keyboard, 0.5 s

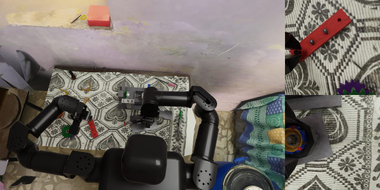R 50 1156 216, 0 100 -1, -10 -1 -99, 65. L -346 1200 231, 0 100 0, -96 0 27, 9. Camera 1243, 1 95 32, 100 -1 0

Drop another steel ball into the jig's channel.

R> x1 L> d57 r53 s6 i1 e1 l6 x6
